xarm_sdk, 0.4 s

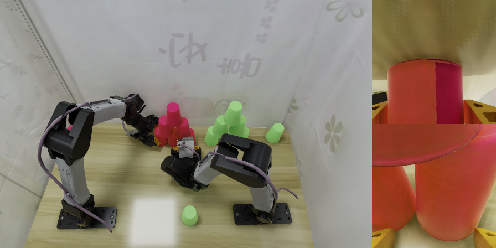R 263 -44 12, 89 0 -45, 1 -100 2, 62. L 310 65 34, -13 -62 -77, 97 -23 2, 54. Camera -155 -40 860, 54 -1 -84, -2 -100 0
right.set_servo_cartesian([263.4, -44.2, 12.0, 178.0, -63.4, 2.2])
right.set_gripper_position(565)
left.set_servo_cartesian([310.4, 65.2, 34.4, 178.6, 39.4, 75.6])
left.set_gripper_position(491)

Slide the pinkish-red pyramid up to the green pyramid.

right.set_servo_cartesian([267.5, -47.4, 15.3, 180.0, -62.0, 2.5])
right.set_gripper_position(566)
left.set_servo_cartesian([323.0, 52.6, 30.5, 179.5, 38.5, 77.0])
left.set_gripper_position(471)
